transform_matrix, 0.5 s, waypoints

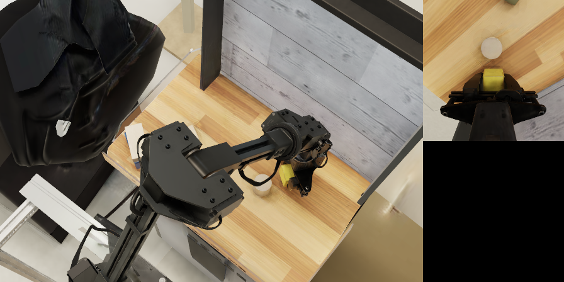R 329 -95 38, -1 1 -100, 65 76 0, 29. Camera 11 -162 882, 31 22 -92, 58 -81 0
matrix: -0.762 0.647 -0.010 0.329 0.647 0.762 0.011 -0.095 0.015 0.002 -1.000 0.038; gripper: 0.029

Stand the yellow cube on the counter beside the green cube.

matrix: -0.952 0.306 0.003 0.316 0.306 0.952 0.009 -0.057 0.000 0.010 -1.000 0.067; gripper: 0.000
